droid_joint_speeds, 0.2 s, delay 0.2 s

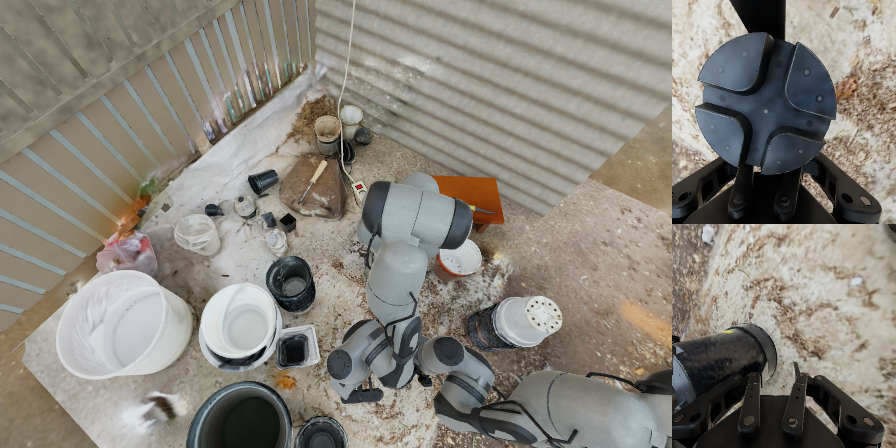R joints 35 4 -4 -156 34 148 -53, 288 -128 46, -23 19 -95, 75 -58 -30, 44. L joints -17 7 -46 -154 17 158 -43, 163 -30 54, 2 0 -100, -61 -79 -1, 47. Camera 416 -161 1224, -31 -34 -89, -74 67 0

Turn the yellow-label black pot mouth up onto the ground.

[-0.03, -0.24, -0.04, -0.06, -0.19, -0.15, 0.26, 0.50, 0.15, -0.30, -0.25, -0.02, -0.69, -0.16, 0.62, 0.47]
